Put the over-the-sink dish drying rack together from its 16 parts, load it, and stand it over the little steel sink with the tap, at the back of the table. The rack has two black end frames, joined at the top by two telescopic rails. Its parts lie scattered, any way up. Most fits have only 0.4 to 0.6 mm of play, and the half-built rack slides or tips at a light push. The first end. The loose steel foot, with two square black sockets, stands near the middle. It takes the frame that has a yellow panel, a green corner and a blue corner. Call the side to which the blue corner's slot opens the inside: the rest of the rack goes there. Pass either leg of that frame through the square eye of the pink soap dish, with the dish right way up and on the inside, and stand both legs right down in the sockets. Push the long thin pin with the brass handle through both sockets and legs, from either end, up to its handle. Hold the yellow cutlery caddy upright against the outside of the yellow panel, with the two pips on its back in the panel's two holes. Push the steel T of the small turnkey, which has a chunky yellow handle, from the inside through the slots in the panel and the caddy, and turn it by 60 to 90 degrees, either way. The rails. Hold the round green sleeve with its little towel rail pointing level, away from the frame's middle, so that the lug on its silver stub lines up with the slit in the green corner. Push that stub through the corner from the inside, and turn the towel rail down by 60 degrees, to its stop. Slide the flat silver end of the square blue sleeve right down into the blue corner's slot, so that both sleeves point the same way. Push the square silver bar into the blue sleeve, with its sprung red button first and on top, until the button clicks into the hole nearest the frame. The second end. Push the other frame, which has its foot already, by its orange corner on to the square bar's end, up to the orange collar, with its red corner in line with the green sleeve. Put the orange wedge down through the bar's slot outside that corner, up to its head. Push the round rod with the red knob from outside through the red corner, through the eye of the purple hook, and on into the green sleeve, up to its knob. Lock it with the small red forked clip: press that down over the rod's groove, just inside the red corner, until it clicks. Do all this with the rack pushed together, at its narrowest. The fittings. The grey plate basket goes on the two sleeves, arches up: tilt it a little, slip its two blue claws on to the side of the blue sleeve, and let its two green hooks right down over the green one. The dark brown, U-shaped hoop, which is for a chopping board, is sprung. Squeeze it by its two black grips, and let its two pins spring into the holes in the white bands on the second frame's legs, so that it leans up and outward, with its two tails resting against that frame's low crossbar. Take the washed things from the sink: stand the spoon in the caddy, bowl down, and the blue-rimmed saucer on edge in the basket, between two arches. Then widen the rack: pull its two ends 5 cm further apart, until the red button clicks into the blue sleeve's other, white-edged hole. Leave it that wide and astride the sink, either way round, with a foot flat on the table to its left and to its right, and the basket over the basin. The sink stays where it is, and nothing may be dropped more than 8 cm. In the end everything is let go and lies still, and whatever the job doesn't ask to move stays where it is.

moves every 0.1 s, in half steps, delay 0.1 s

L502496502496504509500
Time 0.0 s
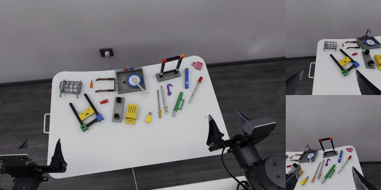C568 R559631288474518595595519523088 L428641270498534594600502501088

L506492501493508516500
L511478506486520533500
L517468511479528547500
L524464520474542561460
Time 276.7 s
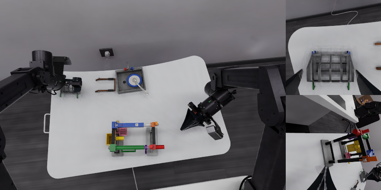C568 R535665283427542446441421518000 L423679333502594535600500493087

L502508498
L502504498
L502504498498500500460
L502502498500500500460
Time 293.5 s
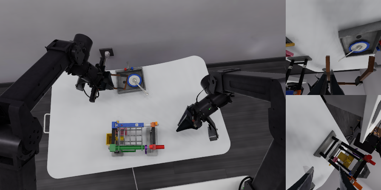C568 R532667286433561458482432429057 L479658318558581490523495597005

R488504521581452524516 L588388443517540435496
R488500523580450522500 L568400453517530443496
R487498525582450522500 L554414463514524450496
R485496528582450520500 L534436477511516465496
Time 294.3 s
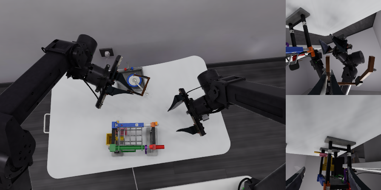C568 R527664292433572483543519412073 L494638307583553479539474588005

R482480534584448511500 L505484503505502493496
R480476533586450509500 L505484503505500493496
R481474535586450509500 L505486503505500493496
R481470535587452507500 L503488504503500495496
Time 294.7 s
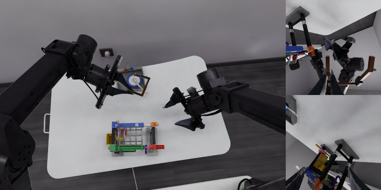C568 R524661295432573497563557447073 L495637307583551480539472588005

R479466535589452506500 L502490502
R478460533589452504500 L500494502
R479456535590454502500
R478452533592456500500
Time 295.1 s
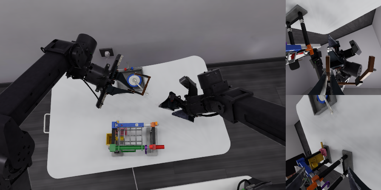C568 R520655299428569511569572500073 L495636307584551480538471588005

R478450531592456500500
R479444529593458497500
R479440529593460497500
R479436527595464495500
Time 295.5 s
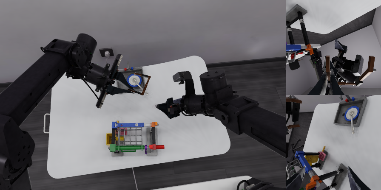C568 R517647301424560525563557553073 L495636307584551480538471588005

R479434525595466495500
R478430521596468493500
R476426521596470493500
R475430519588476492500
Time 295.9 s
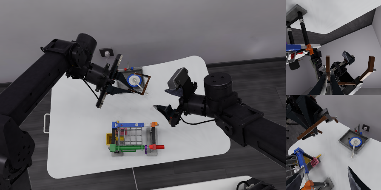C568 R513637303420547537549517586073 L495636307584551480538471588005

R475434519582480493500
R475446519566486495500
R473454520555490497500
R473468520539496500500
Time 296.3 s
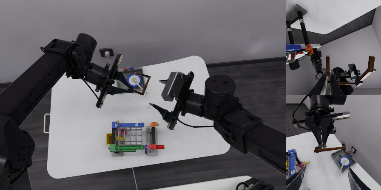C568 R509629304417536543538481590073 L495636307584551480538471588005

R476478521527498501500
R483480518517502503500
R491480514513502503500
R497480513511502504500
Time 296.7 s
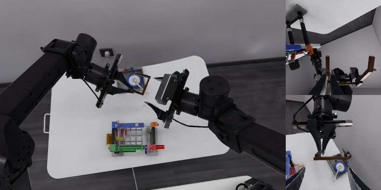C568 R506629305417533544537474589073 L495636307584551480538471588005

R497482513509502504500
R496482511509502504500
R498482511509502504500
R498486509507502503500
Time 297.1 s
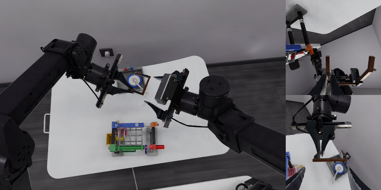C568 R506628306417531545538472588073 L495636307584551480538471588005

R499492506
R499496504
hold
hold
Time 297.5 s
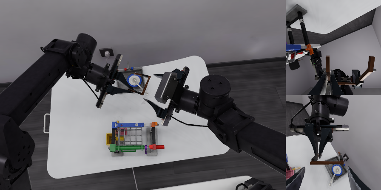C568 R506627307417530546538471588073 L495636307584551480538471588005

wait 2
R491504504
R482508510498498502500
R480508512
R482506510
